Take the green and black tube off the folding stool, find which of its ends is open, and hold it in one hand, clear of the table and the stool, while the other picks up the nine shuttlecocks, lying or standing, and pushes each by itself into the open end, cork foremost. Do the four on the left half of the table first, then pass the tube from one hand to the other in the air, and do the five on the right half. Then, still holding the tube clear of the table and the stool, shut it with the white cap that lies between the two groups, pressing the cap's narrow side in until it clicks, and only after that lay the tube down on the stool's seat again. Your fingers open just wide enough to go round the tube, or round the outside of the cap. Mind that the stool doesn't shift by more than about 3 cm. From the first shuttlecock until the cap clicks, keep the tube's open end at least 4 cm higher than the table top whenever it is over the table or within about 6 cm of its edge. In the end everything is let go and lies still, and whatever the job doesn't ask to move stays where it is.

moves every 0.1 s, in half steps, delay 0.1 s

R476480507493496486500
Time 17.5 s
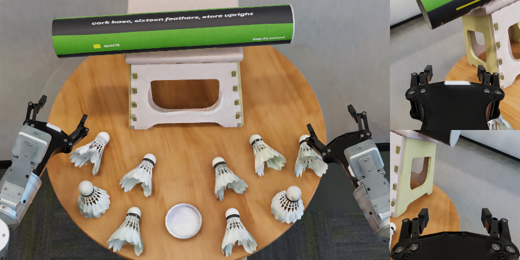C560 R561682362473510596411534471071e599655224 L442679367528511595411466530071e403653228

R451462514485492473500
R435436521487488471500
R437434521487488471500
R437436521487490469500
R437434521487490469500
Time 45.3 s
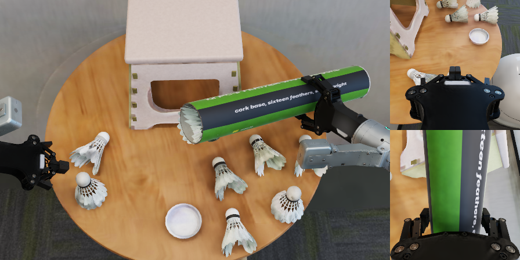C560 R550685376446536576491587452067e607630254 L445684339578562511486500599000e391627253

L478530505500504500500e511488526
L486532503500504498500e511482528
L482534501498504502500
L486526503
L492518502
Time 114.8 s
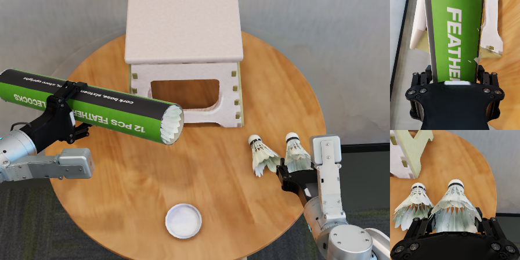C560 R547705352490553585401500489049e601650234 L452680370553536577491412547067e389630248

R437412487500462496500
R441418487500462496500
R447426488498462496500
R450428490498462496500
R456430492498464496500
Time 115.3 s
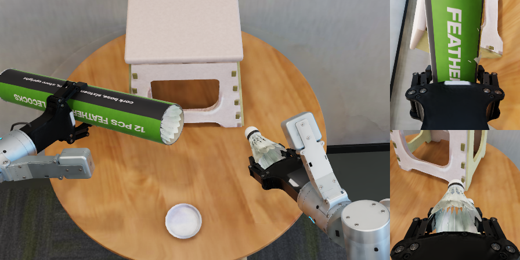C560 R530687346463556574411501454049e609641238 L452680370553536577491412547067e389630248

R456432492498464496500
R458432492500464496500
R458434494500464496500
R458436494498464496500
R458434494500464496500
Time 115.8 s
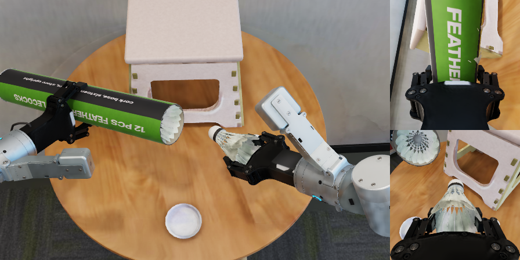C560 R517672341441560554432500426049e610632247 L452680370553536577491412547067e389630248

R454434494500462496500
R454436494498462496500
R474456503500480498500
R494478508
R502496504
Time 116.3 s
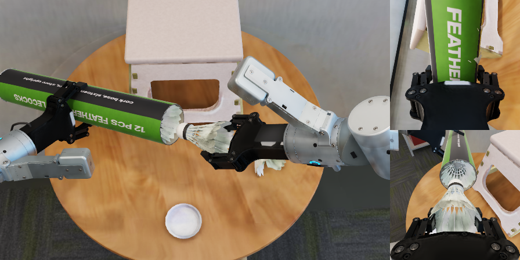C560 R507660339430563535455500411049e608624258 L452680370553536577491412547067e389630248

R502496502
R502496502
R502496502
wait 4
R477508515
R451518530
R457514522
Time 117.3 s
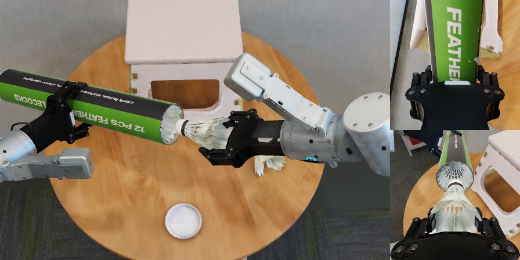C560 R505661341431563536454500411049e606624259 L452680370553536577491412547067e389630248

R461512518
R455514524
R455514518
R467510516
R482506509502500500515
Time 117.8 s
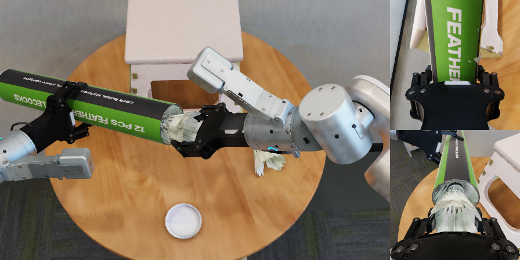C560 R495665346431563535454500411049e597627266 L452680370553536577491412547067e389630248

R490504502502500500515
R496502500500500500511
R498504498
R521496487
R543486476
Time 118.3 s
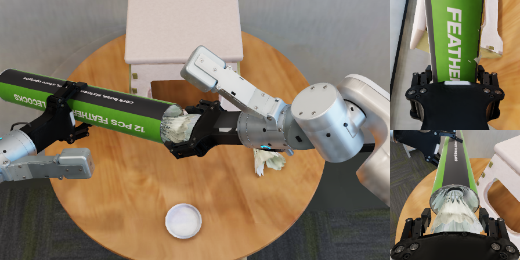C560 R494665347431563536454501411064e596627266 L452680370553536577491412547067e389630248

R553484474
R549486476
R529494485500500500460
R514500493500500500460
R496504498500500502460
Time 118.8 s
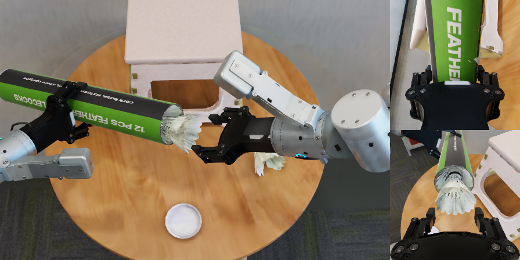C560 R504661342431563536454501411044e604625261 L452680370553536577491412547067e389630248

R490506502500500502466
R474512511498500500478
R461516518498500500492
R449516522
R445516527
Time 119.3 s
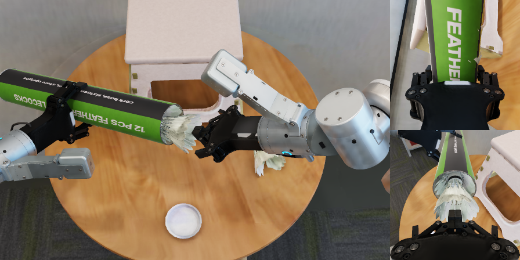C560 R499664345431563536454500411000e600626264 L452680370553536577491412547067e389630248

R443514527
R445512525
R455508520
R465508514
R496500498 L504498498
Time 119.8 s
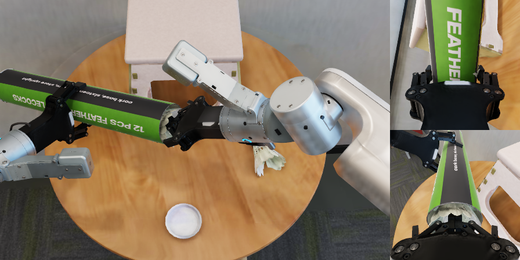C560 R487667351431563536454500411000e590628270 L451680371553536577491412547067e389630248

R523490483 L506498498
R549482476
R559478471
R559480471
R561488473500504500514
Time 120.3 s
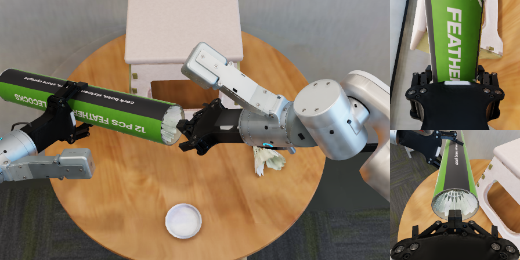C560 R495662346431563536454500411000e597626266 L452680370554535577491412547067e389630248

R565494473502506502507e550508450
R565498473500508502500e546510448
R559522483500516502508
R558542495504524504510
R544546492502520504508
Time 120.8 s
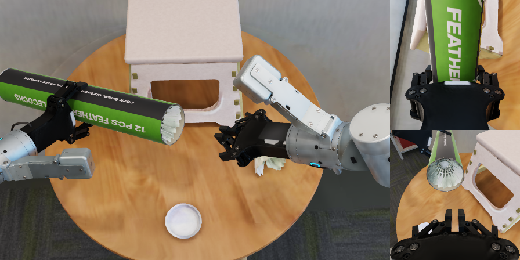C560 R511662342434561544446502416010e608628254 L452680370553535577491412547067e389630248

R540552494500522504514
R540556502502528506513
R530548499500520504508
R530550497500520504514
R538552504504528504512
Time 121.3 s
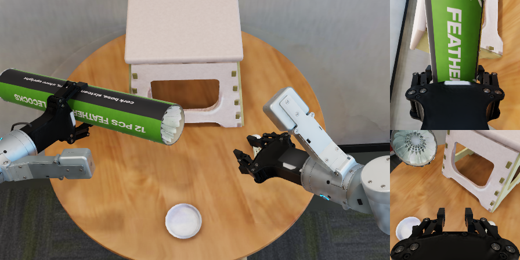C560 R521673343443557559429503429029e612634244 L452680370553536577491412547067e389630248

R530550497500520502508
R528550497500518504514
R540552506504528506513
R532552499500522504508
R526552497498518504521
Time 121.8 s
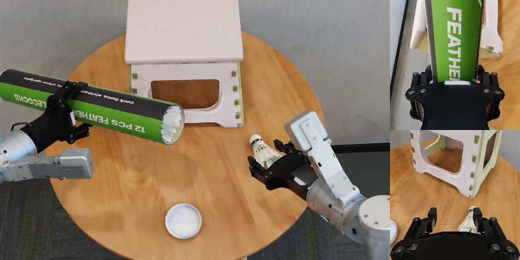C560 R530685345456553572415503447050e611639236 L452680370553536577491412547067e389630248

R532554505502522504520
R530558501502522504513
R518552497500514504500
R510544496498508502500
R508538496498506502500
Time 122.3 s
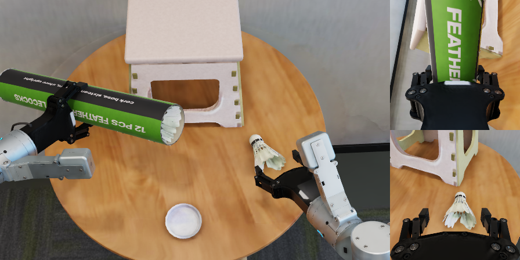C560 R537696346466550580408501461070e609644232 L452680370553536577491412547067e389630248

R504532496500506502500
R504528498
R502524496
R502522496500504500500
R502522496e488514491
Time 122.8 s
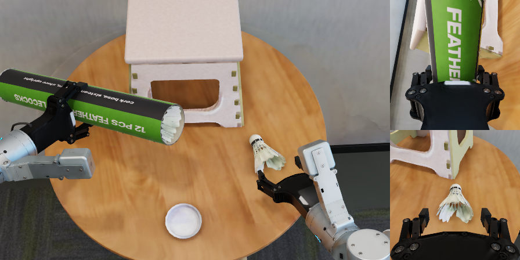C560 R539701347470550581407501464070e607646231 L452680370553536577491412547067e389630248

R500522496
R504518498498504502500
R502510498
R498504498
hold
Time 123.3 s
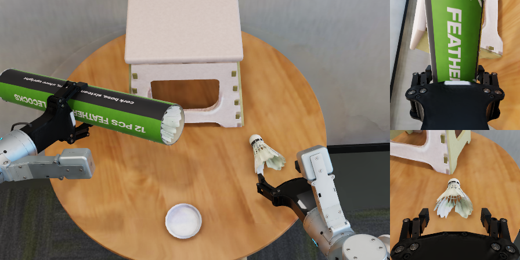C560 R540704346471550582406501466070e605648230 L452680370553536577491412547067e389630248

hold
R500504498
hold
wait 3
R491514520
R480530539
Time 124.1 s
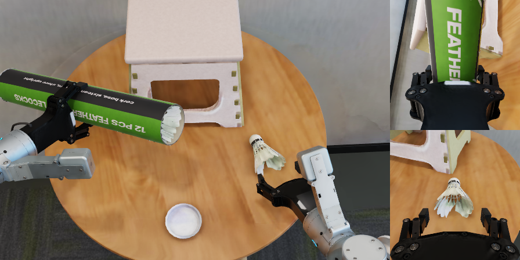C560 R539706347471550582406500467070e604649231 L452680370553536577491412547067e389630248

R476526545
R480520543
R489512533502500500493
R493506522502500500493
R495502512500500500480
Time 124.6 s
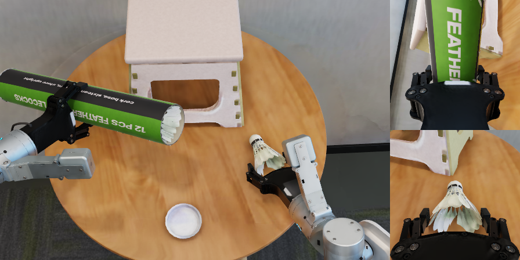C560 R536712355471550582406500467066e597652237 L452680370553536577491412547067e389630248

R494498508500500500483
R496498506500498500489
R498498504
R477466489500486498500
R455436474498470494500
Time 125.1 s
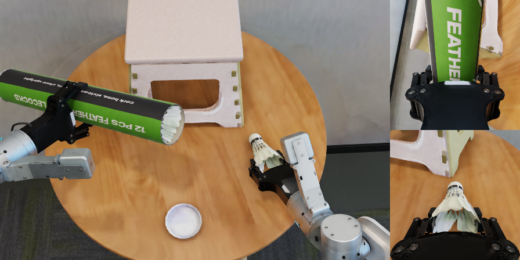C560 R534712356470550581406499465049e597652239 L452680370553536577491412547067e389630248

R449414472498464494500
R453410474498466494500
R457410476498466494500
R459408476498466494500
R463404480498466494500
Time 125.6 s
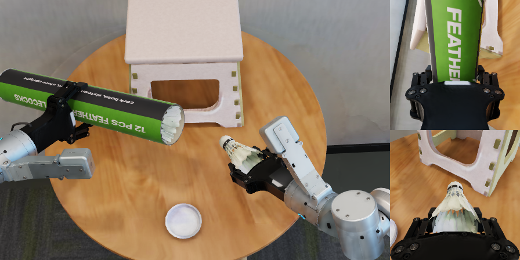C560 R521693347449556565421501438049e605643242 L452680370553536577491412547067e389630248

R463402482498466494500
R467400483498466494500
R467400483498466494500
R469400485500468494500
R469400485500468494500
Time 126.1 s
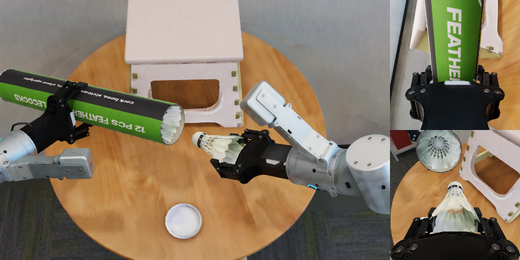C560 R511670340434561543445499417049e608632251 L452680370553536577491412547067e389630248

R484438495500480496500
R496474506
hold
hold
hold
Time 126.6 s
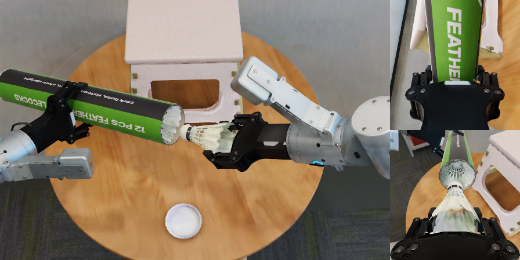C560 R508660339430562535455500411049e607626257 L452680370553536577491412547067e389630248

R477508515
R451516530502502498500
R457514524
R459512518
R457516526
R459514520
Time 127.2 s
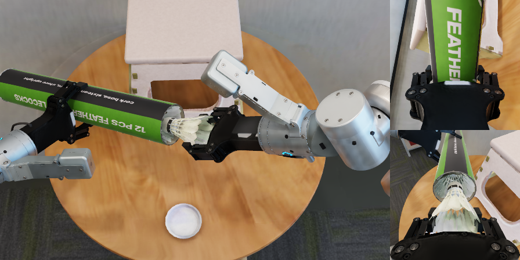C560 R499664345431563536454501411049e600628263 L452680370553536577491412547067e389630248

R471508515
R484504509500500500516
R492502504500500500516
R500502502500500500511
R502502500
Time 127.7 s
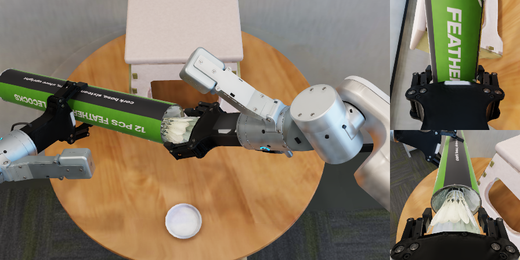C560 R494666347431563536454500411063e595629266 L452680370553536577491412547067e389630248

R526492489
R547484478
R555482475
R551484476
R531492485500500500460
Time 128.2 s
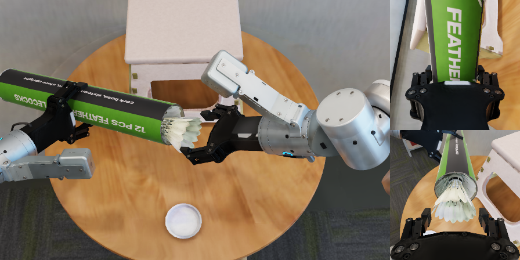C560 R501662343431563536455501411064e601628262 L452680370553536577491412547067e389630248

R516498495500500500460
R500504500500500500460
R494506504500500500466
R476512511500500500478
R463516516500500500493
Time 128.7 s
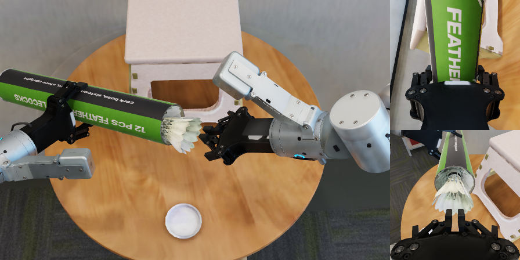C560 R503662343431563536454501411004e602627261 L452680370553536577491412547067e389630248

R451514522
R447514528
R445512527
R447512524
R459508520
